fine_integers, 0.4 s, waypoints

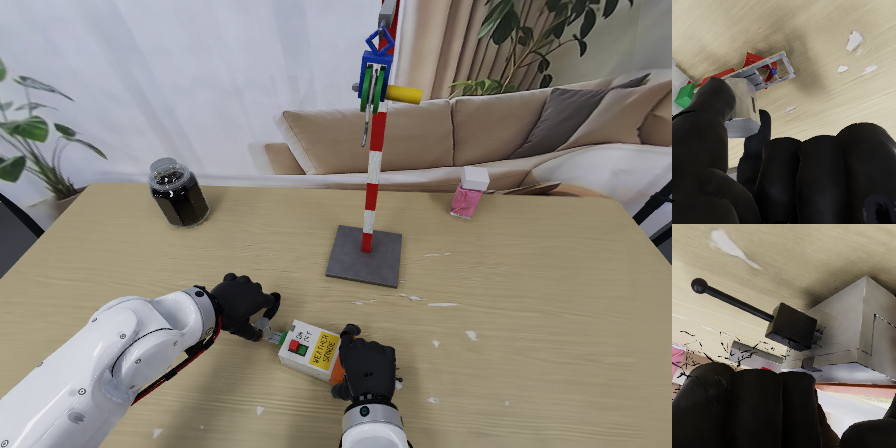R 354 -51 29, 35 31 -88, -91 33 -24, 79, tips -22 -88 213, -4 -197 208, -4 -128 129, 4 -129 100, 23 -132 101. L 417 138 52, -27 -35 -90, 95 -23 -19, 23, tips -12 144 194, -2 167 185, -21 139 96, -6 135 87, 10 128 81. Camera 161 -12 621, 68 1 -74, 0 -100 -1
35365,-5104,2945,-15824,21361,554,7949,-2221,-8755,21272,-437,-19670,20794,-412,-12822,12860,436,-12859,10019,2343,-13178,10125,41732,13826,5189,22877,18757,-6719,2299,-1229,14382,19390,-202,16736,18505,-2065,13855,9609,-589,13501,8686,1046,12774,8070

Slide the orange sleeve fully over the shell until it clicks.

35249,-5109,2746,-15883,21395,602,3672,-2231,-8754,21272,-444,-19679,20795,-412,-12822,12860,436,-12860,10018,2342,-13178,10124,41361,13665,5202,23922,17389,-3557,0,-1275,14366,19400,-205,16741,18509,-2068,13858,9607,-593,13505,8683,1044,12775,8068
